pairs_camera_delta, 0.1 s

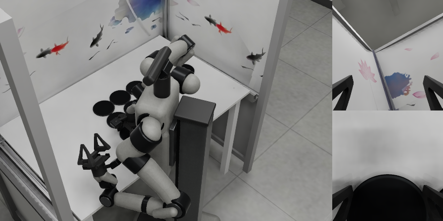R -195 116 2046, -29 83 48, -68 -53 51, 90. L -281 115 1573, -23 -92 -31, 39 -38 84, 89. Base. Camera 1573, 0 -69 -72

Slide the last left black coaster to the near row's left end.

R: position x=+5 y=-1 z=+1 rotation rx=+0.0 ry=-0.3 rz=-0.3 grip=-1 | L: position x=+0 y=+0 z=+0 rotation rx=+0.0 ry=-0.1 rz=-0.1 grip=-1 | base forward=+0 left=+0 turn_left=+0.0
